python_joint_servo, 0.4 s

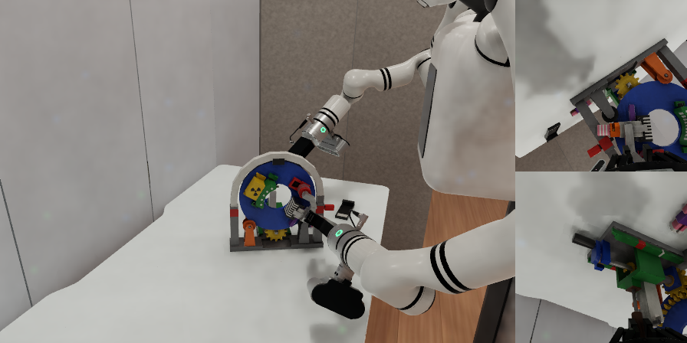R joints 15 86 63 85 91 -37 304, 396 -133 124, 47 63 -62, -80 60 0, 12. L joints 11 -105 -48 -70 -152 44 -183, 253 26 121, 51 -84 -21, 78 35 51, 20. Camera 117 763 515, 32 -88 -37, -94 -34 0
right.servo_j([0.256, 1.503, 1.103, 1.488, 1.593, -0.644, 5.298])
right.gripper.move(0.012)
left.servo_j([0.190, -1.825, -0.836, -1.229, -2.652, 0.769, -3.194])
left.gripper.move(0.020)

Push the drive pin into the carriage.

right.servo_j([0.256, 1.520, 1.103, 1.463, 1.604, -0.644, 5.266])
right.gripper.move(0.000)
left.gripper.move(0.019)
